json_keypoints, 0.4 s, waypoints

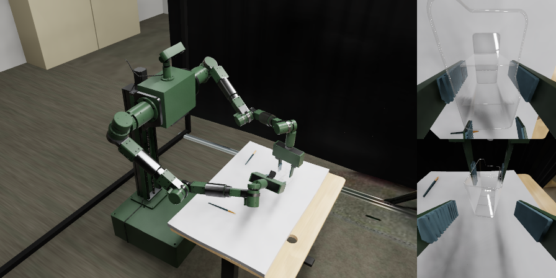R 704 4 90, 5 86 -50, 100 -6 -1, 86. L 715 112 75, -1 0 -100, 98 -20 -1, 62. Base. Head 0 50. Camera 1131 -1347 1280, -43 71 -56, 86 52 0
{"right": {"points": [698.2, -99.6, 150.7, 651.6, 7.4, 90.8, 757.3, 0.6, 90.1]}, "left": {"points": [716.0, 111.9, 194.5, 755.4, 104.1, 74.3, 675.3, 120.6, 74.8]}, "base": [0.0, 0.0, 0.000], "head": [0.000, 0.877]}

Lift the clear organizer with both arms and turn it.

{"right": {"points": [699.3, -93.8, 148.1, 653.1, 13.1, 88.0, 758.1, 6.4, 87.5]}, "left": {"points": [715.2, 111.4, 193.7, 747.8, 109.0, 73.3, 680.2, 115.0, 74.0]}, "head": [0.000, 0.876]}
